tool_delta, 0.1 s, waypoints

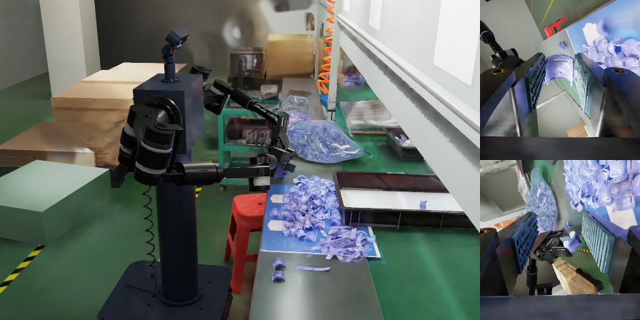R 182 649 1728, 36 36 86, -37 90 -22, 43. L 147 695 1874, -14 29 -95, 44 88 20, 27. Base. Camera 856, 0 34 94, 100 0 0

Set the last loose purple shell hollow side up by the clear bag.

R500500500500500500501 L535583414466527552493 B500500500
